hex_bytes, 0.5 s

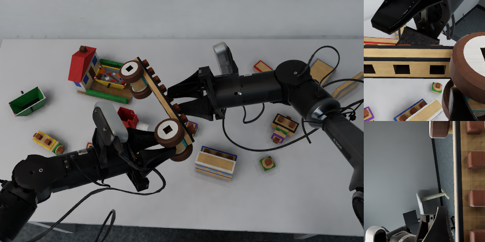R -39 571 306, -97 24 -1, 24 96 -15, 51. L -63 555 207, 86 35 36, 46 -26 -85, 31. Camera 849, -5 91 41, 100 6 0

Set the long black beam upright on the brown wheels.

7C581093E7FC7F282780780F803800800800800FFF
